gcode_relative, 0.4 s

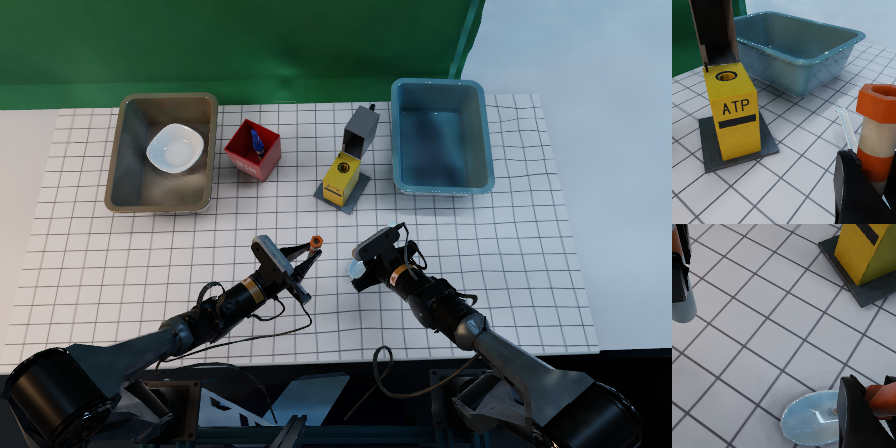R 285 -111 94, 59 39 -70, 55 -84 0, 15. L 274 0 141, 60 -76 -26, -79 -62 0, 16. Camera 73 -32 878, 33 -2 -94, -3 -100 1

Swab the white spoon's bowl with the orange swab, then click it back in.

T1 G91 G1 X-5.8 Y4.9 Z0.0 A0.2 B-0.1 C0.6 S0.0
T2 G91 G1 X0.0 Y0.0 Z0.0 A0.0 B0.0 C0.0 S0.0
